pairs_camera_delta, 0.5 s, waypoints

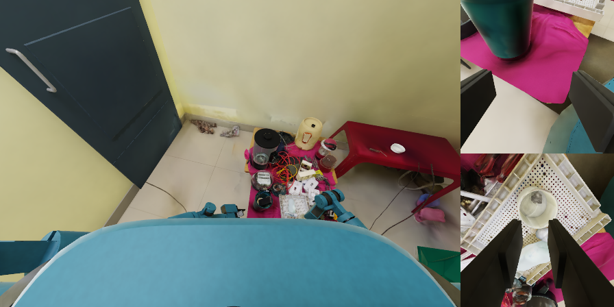R 462 358 907, 0 59 80, -77 52 -38, 21. L 90 385 957, 75 18 64, 30 77 -57, 59. Base. Camera 1095, 0 -60 -80

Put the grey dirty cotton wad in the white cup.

R: position x=-1 y=-4 z=-5 rotation rx=-0.1 ry=+0.2 rz=+0.3 grip=+39 | L: position x=+1 y=+2 z=-2 rotation rx=-0.2 ry=+0.3 rz=+0.0 grip=+1 | base forward=+0 left=+0 turn_left=+0.0
